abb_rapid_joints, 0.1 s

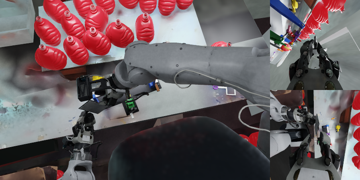R joints 48 -85 -48 -91 34 -28 23, 396 93 319, -3 57 -82, 99 -7 -8, 30. L joints 75 -31 -23 -118 -75 -48 21, 386 178 204, 96 -26 -8, 24 64 73, 9. Camera 163 35 1042, 31 -8 -95, -26 -97 0
T_ROB_R: MoveAbsJ [48.0,-85.0,-47.6,-90.8,33.7,-28.4,22.6], vmax, fine, tool0;
T_ROB_R: g_MoveTo 29.5;
T_ROB_L: MoveAbsJ [74.6,-31.3,-22.8,-118.1,-74.9,-48.3,21.1], vmax, fine, tool0;
T_ROB_L: g_MoveTo 9.5;

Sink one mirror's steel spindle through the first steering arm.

T_ROB_R: MoveAbsJ [43.1,-88.8,-46.1,-81.9,31.3,-36.6,24.0], vmax, fine, tool0;
T_ROB_R: g_MoveTo 30.1;
T_ROB_L: MoveAbsJ [81.3,-36.4,-29.1,-116.7,-75.4,-50.3,17.5], vmax, fine, tool0;
T_ROB_L: g_MoveTo 0.0;
